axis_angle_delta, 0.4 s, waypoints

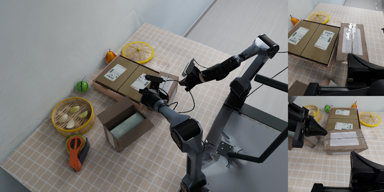R 267 -121 183, 70 7 -71, 9 -100 -1, 0. L 358 -11 163, 20 -68 -71, -97 -26 -3, 0. Camera 1 692 1140, 32 -53 -79, -85 -52 0

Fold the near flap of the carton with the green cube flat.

right position: 9.6 7.7 4.8; rotation: -0.23 0.48 0.85 25.2
left position: -10.6 12.6 -3.8; rotation: -0.01 0.17 0.99 21.6
